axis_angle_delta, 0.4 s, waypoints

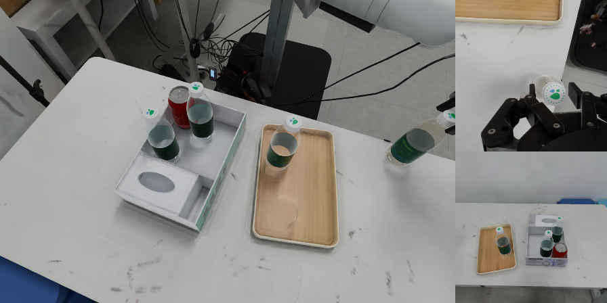R 182 253 182, 23 -29 -93, -78 -63 0, 48. Camera 685 126 595, -34 -31 -89, -68 74 0

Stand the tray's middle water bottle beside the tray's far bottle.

position: 0.2 -0.3 1.3; rotation: -0.05 -1.00 0.02 0.4; gripper: 5.1
